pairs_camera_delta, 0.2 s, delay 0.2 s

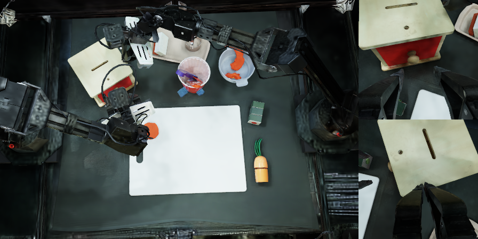R -164 -182 997, -57 37 74, -30 -93 24, 0. L -172 -61 1004, -30 -60 74, 92 -40 5, 44. Camera 1053, -1 -24 -97

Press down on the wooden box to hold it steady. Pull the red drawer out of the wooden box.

R: position x=-15 y=-3 z=-16 rotation rx=-0.2 ry=-2.5 rz=+1.6 | L: position x=-5 y=-2 z=+19 rotation rx=-0.3 ry=-2.7 rz=-5.9 grip=+1
